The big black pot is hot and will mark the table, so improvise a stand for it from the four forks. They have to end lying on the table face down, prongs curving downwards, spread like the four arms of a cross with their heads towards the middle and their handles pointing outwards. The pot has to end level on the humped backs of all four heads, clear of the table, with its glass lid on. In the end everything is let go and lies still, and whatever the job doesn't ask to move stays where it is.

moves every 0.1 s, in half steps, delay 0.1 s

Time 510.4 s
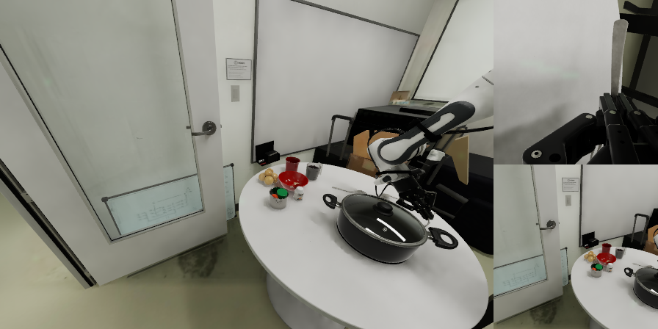C528 R683622373542562434544422455006e683489347

R514538524500478490494
R514534522501482492494
R511528521501484492494
R511524519503488491494
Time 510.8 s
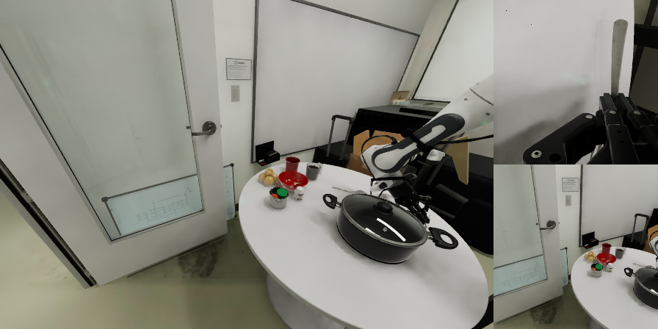C528 R684627374547561436546421460006e680496346

R509520517503490491494
R509520517505490491494
R507520517505490491494
R506518515505490493494
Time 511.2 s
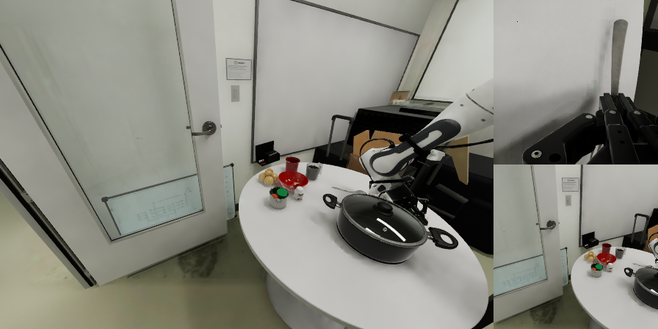C528 R684630375548560436546421460006e680499346

R506512515503492493494
R508508515503492493494
R506508515503492493494
R506508513505492493494
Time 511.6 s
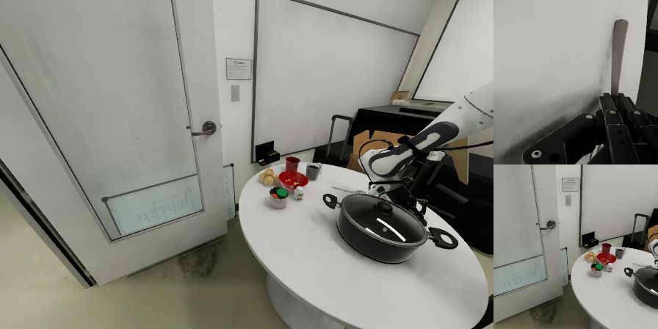C528 R684631375548560436546421460006e679501346

R506508513505492493494
R506508513505492493494
R504506512505492495494
R501506508503494495494
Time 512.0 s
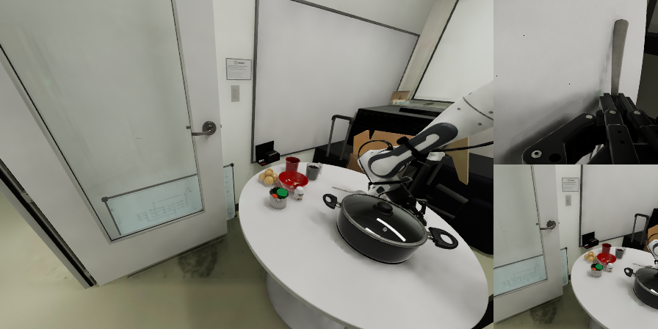C528 R685631376551559437546420461006e678502345

R503506506
R503506504
R503506504
R502506502
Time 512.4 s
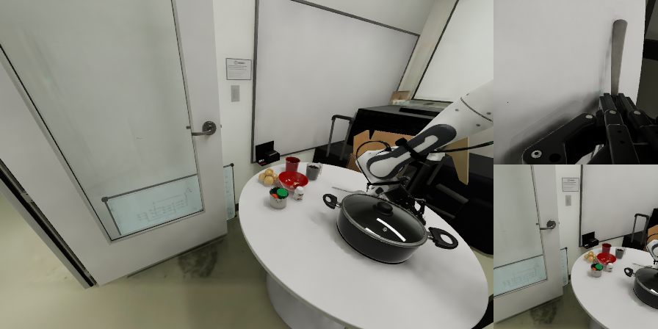C528 R685631377553559439545420462006e677502345

R502506500
R500506498
R500506498
R500504498
R500504498
R500504498
R500504498
R500504498
R494504503
R491504505
R483504511
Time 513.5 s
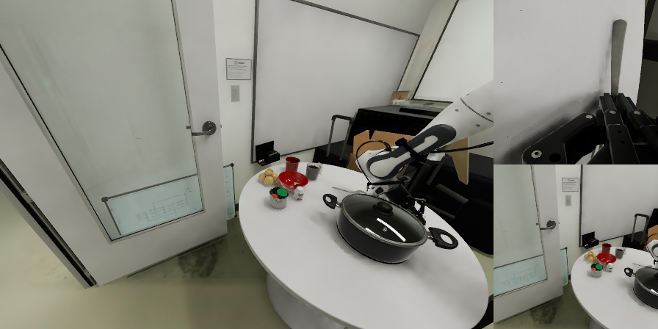C528 R685631377553559439545419461006e677503345

R478502516
R471500519500502502514
R463498522
R459496523
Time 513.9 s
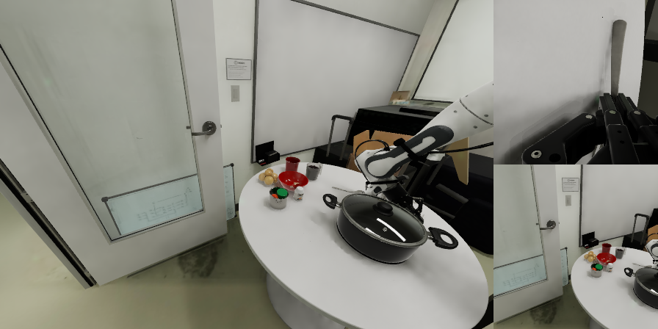C528 R684632380553560440544420460014e676505344

R456488519498500502495
R458490515501500508493
R464486505502502512500
R474478502502502514500
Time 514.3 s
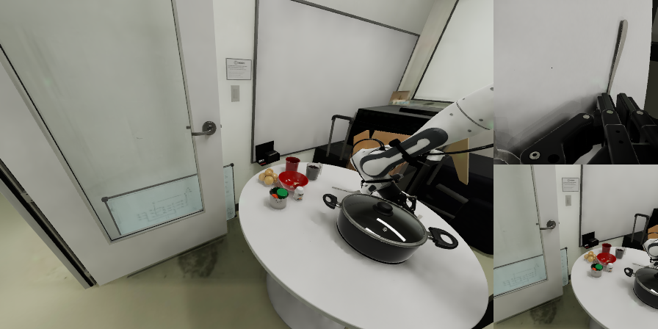C528 R680632383554561441545421459013e675508343

R476476502505502517500
R477472497507502519500
R479470495507502519500
R480468491507502519515
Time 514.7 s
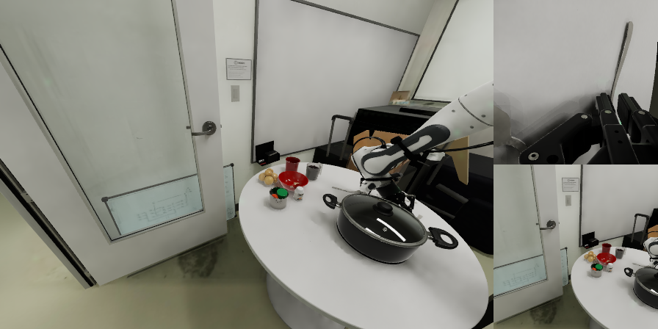C528 R679632385550566444549425455013e676504344

R482464487507502519515
R483462484509502521512e520392509
R481466485512500523500e521390505
R483464478511500521500
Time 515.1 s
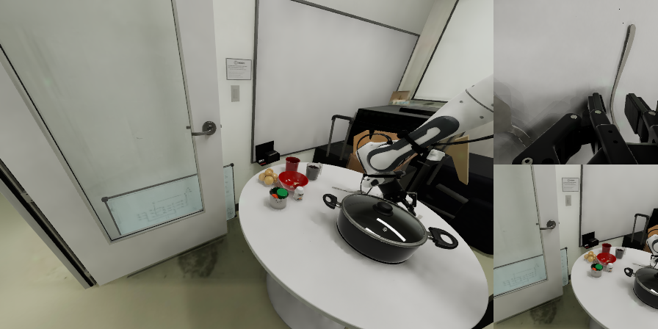C528 R678631387545573448554431451027e679496346

R486460476509502521500
R490456473512502523514
R492450473512502524514
R491444471514502528512
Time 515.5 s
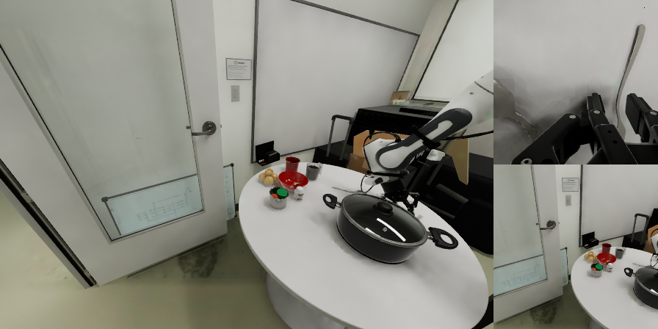C528 R678631387539580454560440446039e682487346

R491442469515500530500
R493424467510504523500
R495406464504506516500
R493412469503520510500
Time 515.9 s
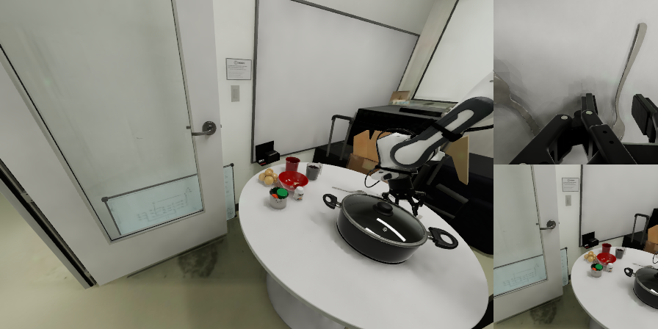C528 R678627387529587460564451440042e688477346

R489424469503534510500
R489442469505546507500
R489452469505552507500
R489458469507554507528
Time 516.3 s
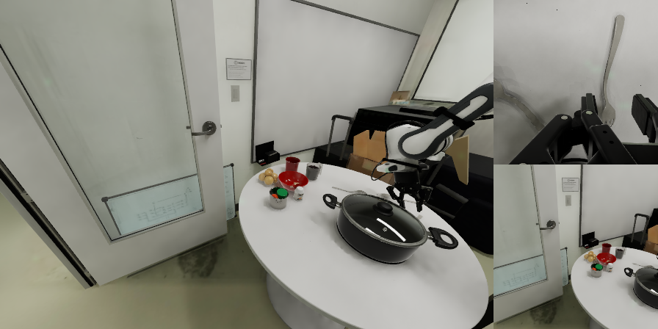C528 R678622386519589458552455428042e692470345

R488458472507556505528
R488456472507556505525
R486454472507556505516
R486452472507556503507
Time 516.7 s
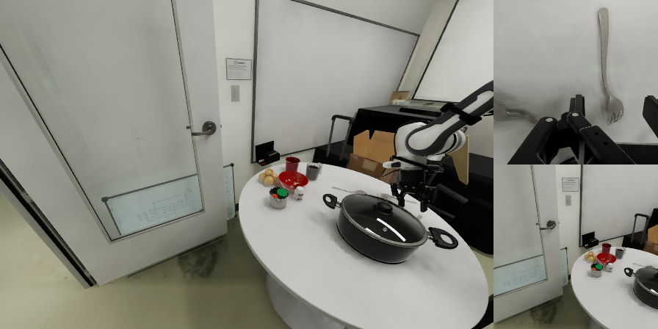C528 R677621386506591459531459414070e697467344

R486452472507556503500
R485452470506556501500
R487452470506556501500
R487454468506554499500
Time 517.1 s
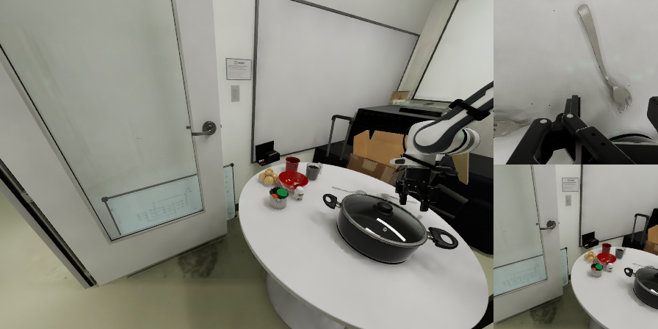C528 R677620386494593463505463407070e700464343

R487454468508554499500e508434470
R487454468508556499500
R489454465506556497500
R493454465506556497500
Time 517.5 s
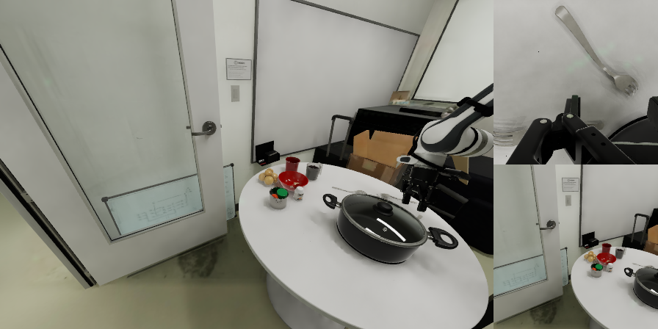C528 R675619385486594469482467407070e702460341

R495456464505554495500
R495458464505554495500
R492458463505554495500
R490458463505556495500
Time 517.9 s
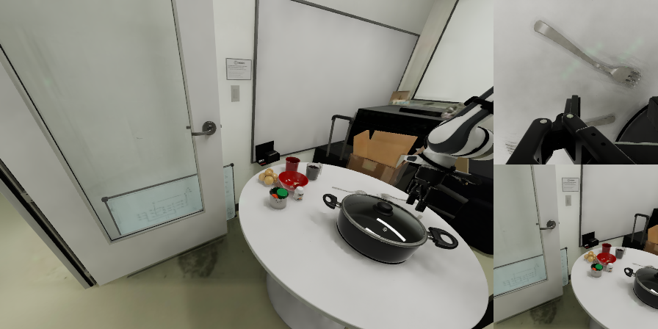C528 R675618384481596477457471415070e702457340

R490458463503556495500
R493460465503556495500
R495460464503554493500
R495462464503554493500
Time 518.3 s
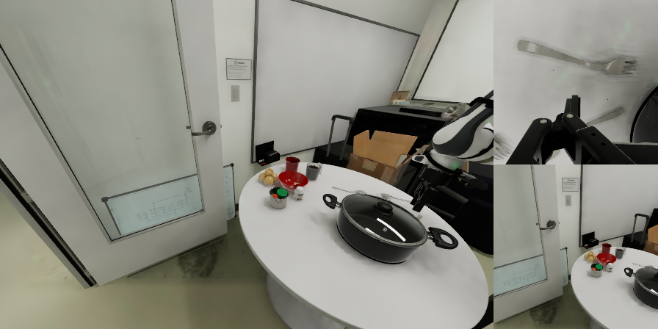C528 R674617383479597487431476432070e702454338

R495462464501554494500
R495462464501556492500
R495464464501556492500
R495464464500554490500
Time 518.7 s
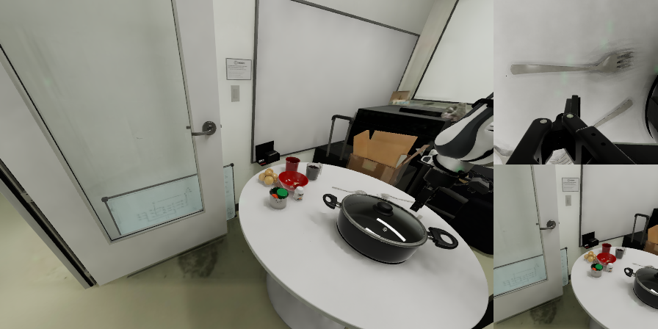C528 R674616382479598495414479454070e701453338

R495466464500554490500
R495466466498554490500
R495466466498554490500
R497466466498554490500
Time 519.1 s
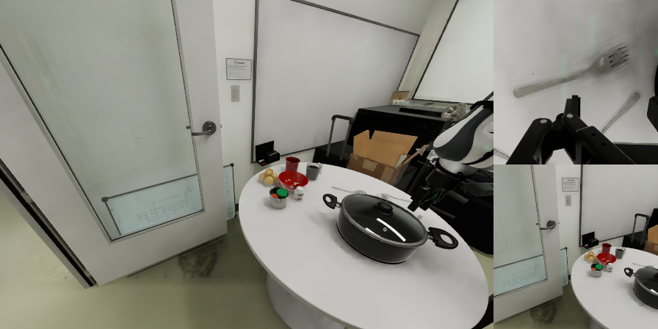C528 R673616380483598500404483480070e697452338

R497468466498554490500
R499468466498554490500
R499468468497554490500
R501470467497554490500
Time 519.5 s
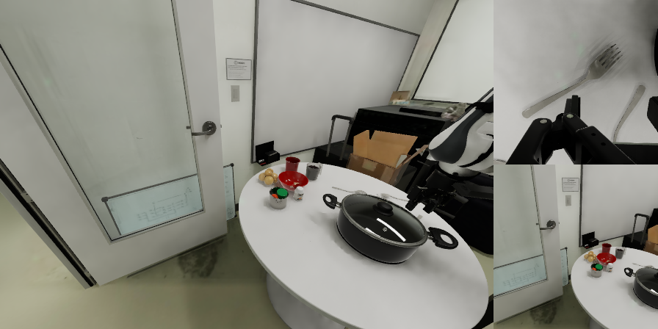C528 R672616379486599503401486504070e693452337

R505470469497554490500
R506472471495554491500
R508472470495554491500
R506474475495554491500
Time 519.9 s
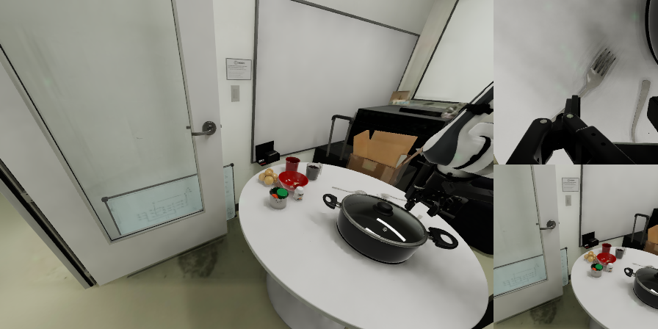C528 R672616376492600504406491534070e684452336

R501474478495554493500
R497478480493556493500
R495480481491556497500
R493482483491556497500
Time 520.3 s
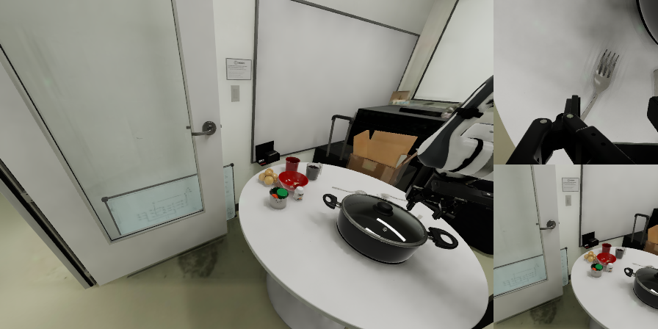C528 R673616375499600504419497559070e674452333

R494486485492556499500
R496486484492540501500
R496488484494524503500
R497488482494514503500
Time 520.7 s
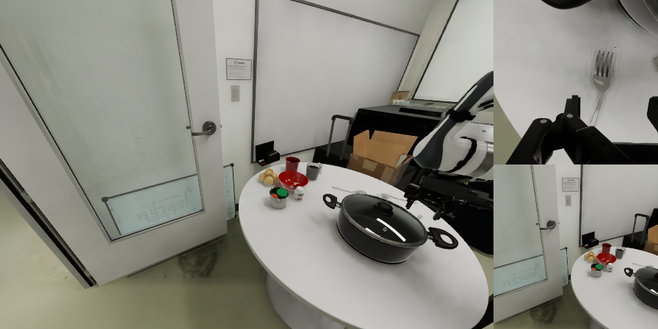C528 R672616375501600502432499573070e666452330

R497490482495510505500
R497490482495506505500
R495488483495506505500
R496488484497504505500
